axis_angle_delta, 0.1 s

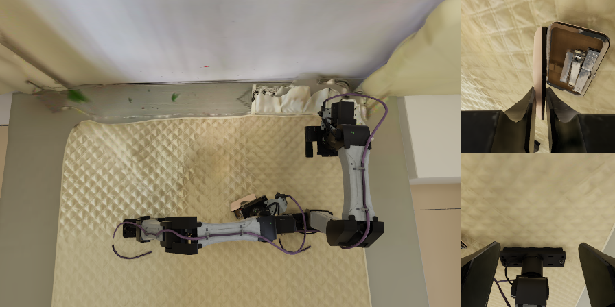R 242 -329 187, 16 0 -99, 0 -100 0, 86. L 75 -65 73, 48 6 -88, -79 -41 -46, 10. Camera 70 -11 1111, 19 -1 -98, -3 -100 0

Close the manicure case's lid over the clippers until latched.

right gripper: 8.7
left position: 1.0 2.7 -1.3; rotation: 0.81 -0.59 0.01 11.4; gripper: 0.0
